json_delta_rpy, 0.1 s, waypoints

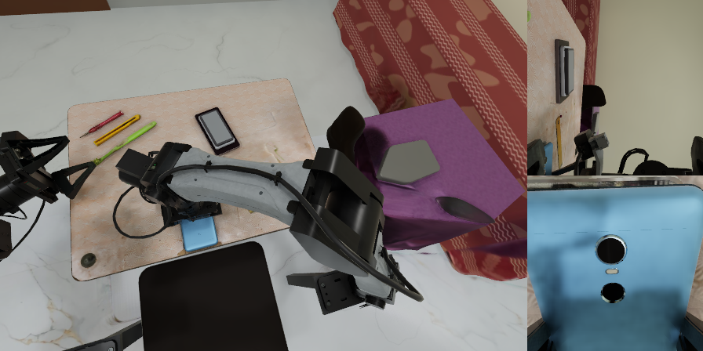R 245 26 20, -3 -1 -100, 1 -100 1, 72. L 376 220 134, 46 -89 -4, 8 0 100, 91. Camera 91 -22 614, 33 -21 -92, -25 -96 12

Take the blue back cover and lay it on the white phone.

{"right": {"position": {"x": 5.4, "y": 4.8, "z": -2.0}, "rotation": {"roll": 0.6, "pitch": -0.7, "yaw": -1.0}, "grip": 0.67}, "left": {"position": {"x": -0.7, "y": 0.3, "z": -0.4}, "rotation": {"roll": -0.1, "pitch": 0.0, "yaw": 0.1}}}
